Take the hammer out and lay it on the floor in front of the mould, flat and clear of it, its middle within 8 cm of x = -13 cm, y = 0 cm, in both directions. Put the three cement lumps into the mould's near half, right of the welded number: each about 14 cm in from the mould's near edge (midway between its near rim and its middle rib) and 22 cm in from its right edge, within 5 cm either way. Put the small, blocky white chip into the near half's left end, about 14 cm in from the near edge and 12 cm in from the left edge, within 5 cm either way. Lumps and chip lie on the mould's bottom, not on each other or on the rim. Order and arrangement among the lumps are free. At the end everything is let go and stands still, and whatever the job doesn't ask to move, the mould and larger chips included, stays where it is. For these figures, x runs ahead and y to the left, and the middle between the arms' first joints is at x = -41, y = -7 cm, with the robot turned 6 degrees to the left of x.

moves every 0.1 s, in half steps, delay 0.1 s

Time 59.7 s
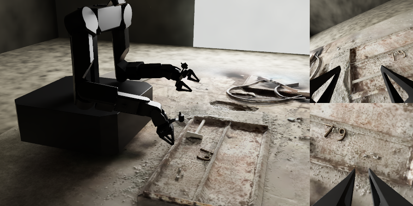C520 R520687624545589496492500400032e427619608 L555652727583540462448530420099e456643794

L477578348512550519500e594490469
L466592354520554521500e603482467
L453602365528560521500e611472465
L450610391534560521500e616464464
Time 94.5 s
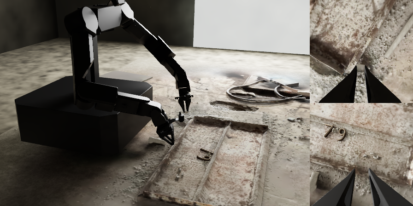C520 R520687624545589496492500400032e427619608 L546701754513594468403506475018e505606817

L570496459488458499490
L572494460488456499490
L570496459487456501490
L570500459488458499490
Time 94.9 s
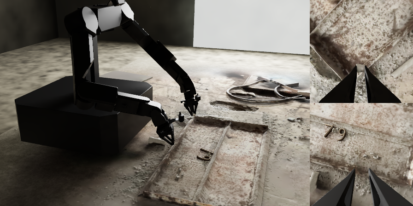C520 R520687624545589496492500400032e427619608 L557703747523592469413505450018e506612809

L571506462488458499490
L575506461488458499490
L577506463488458499490
L553498478490470500490
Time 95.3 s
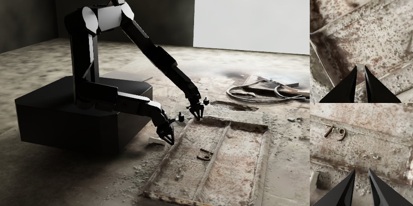C520 R520687624545589496492500400032e427619608 L567708741531591473429503430018e507618798

L540504487492474500490
L539510491492472500490
L535508490491478502490
L528504480492488500490
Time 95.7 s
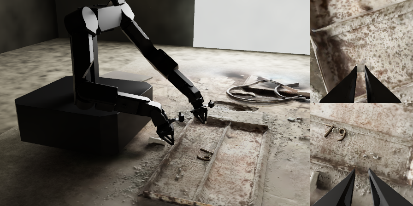C520 R520687624545589496492500400032e427619608 L572712740536590477440503420018e508620790

L529502493492490498490
L525506500496492501490
L521504499496494501490
L524500495496494499490
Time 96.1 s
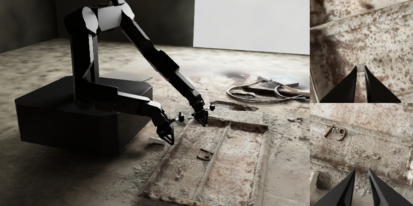C520 R520687624545589496492500400032e427619608 L573716738536590476442501418018e509621784

L522498495496494499490
L518494494496494499490
L517494496496496499490
L518494494494498499490
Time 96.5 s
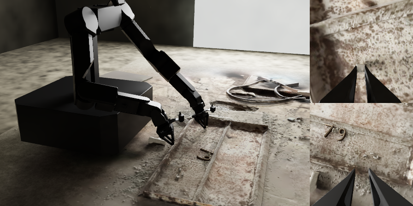C520 R520687624545589496492500400032e427619608 L574718738536590476444501417018e510621780

L518494494
L518492494
L518488494
L516488494
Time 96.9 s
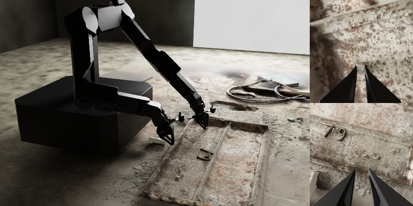C520 R520687624545589496492500400032e427619608 L574720738536590475444500417018e511621778

L514488491
L514488491
L514488491
L514488491
L514488491
L514488491
L514488491498496500515
L514488491498496500515
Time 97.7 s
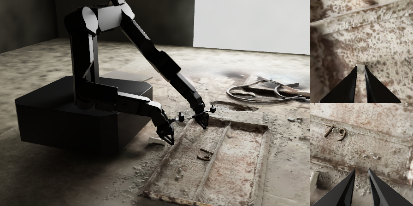C520 R520687624545589496492500400032e427619608 L574720738536590475444500417018e511620778

L514488491496498499514
L512486486
L511488488
L512488486
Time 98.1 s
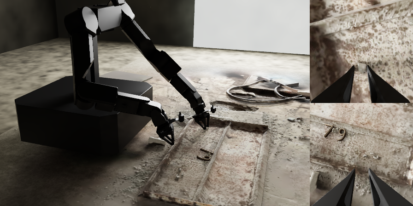C520 R520687624545589496492500400032e427619608 L575720739536590476444501417031e511620777

L511488488
L509468488
L505448489
L505414487491500494500
L494410509493498496500
L484400506488498497500
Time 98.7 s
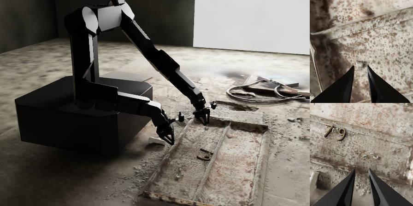C520 R520687624545589496492500400032e427619608 L574711737537591479444504417032e509620786

L483390494488498497500
L478396488486500497500
L478408490488502497500
L479430501492500500500
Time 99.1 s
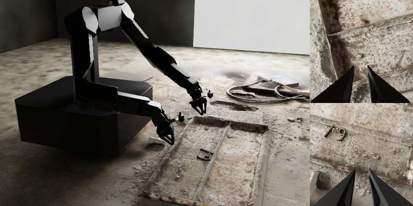C520 R520687624545589496492500400032e427619608 L569695738538590478444503417032e504619801

L485442504492498500500
L495462505492498500500
L501476504494498501500
L506486508495496503500
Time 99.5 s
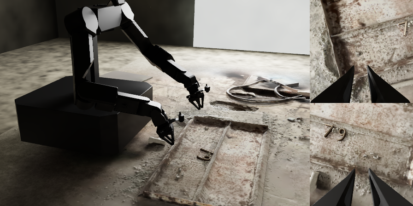C520 R520687624545589496492500400032e427619608 L565688738538589476443502418032e502617807

L506488508495496503500
L508488508495496503500
L508488508496496501500
L508488508496496501500
L508488508495496503500
L508488508495496503500
L508488508496496501500
L510488509496496501500
L508488508496496501500
L508488508496496501500
L508488508
L508488508
L508488508
L508488508
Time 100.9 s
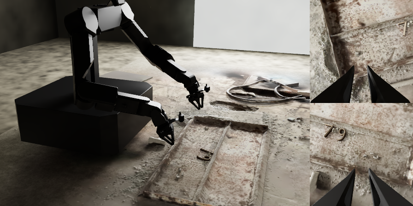C520 R520687624545589496492500400032e427619608 L565688738538589476443502418032e502617807

L508490508
L507492506
L504494501
L502496499
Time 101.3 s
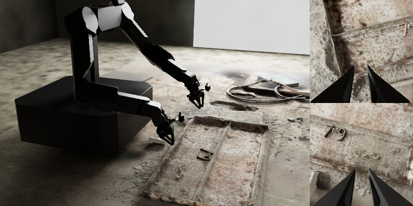C520 R520687624545589496492500400032e427619608 L566687739538589476444501417032e502617808

L502496499
L502496499
L502496499
L502496499
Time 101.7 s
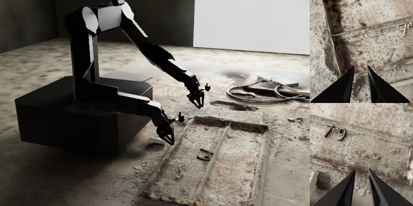C520 R520687624545589496492500400032e427619608 L565687739538589475444500417032e502617808

L502496499
L504496499
L502496500
hold
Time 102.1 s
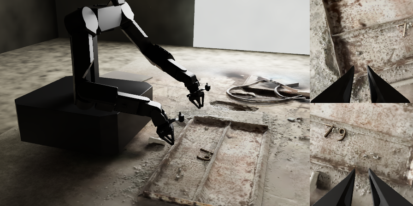C520 R520687624545589496492500400032e427619608 L565687739538589475444500417032e502617808

hold
hold
hold
hold
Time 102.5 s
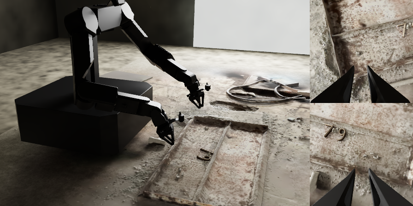C520 R520687624545589496492500400032e427619608 L565686739538589475444500417032e502617808

hold
hold
hold
hold
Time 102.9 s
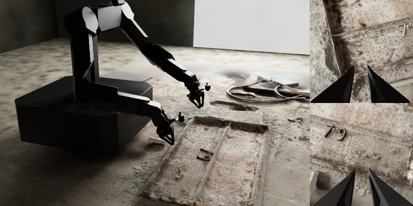C520 R520687624545589496492500400032e427619608 L566686739538589475444500417032e502617808

done
